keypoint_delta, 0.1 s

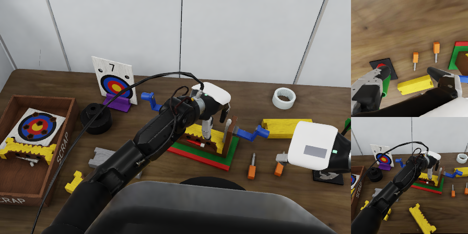R 280 639 349, 8 97 22, -92 -1 39, 61, tips -5 99 187, -5 179 181, -14 122 115, -33 124 111, -52 128 109. L 110 723 523, 17 98 -13, 61 0 80, 57, tips 10 103 184, 8 179 179, 17 123 114, 36 124 110, 55 128 108. Camera 815, 0 79 61, 100 0 0

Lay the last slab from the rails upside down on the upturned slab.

R500500500506500497494500502t500501500i500500500m500500500r500500500 L500500500504500506496500495t500500500i500500500
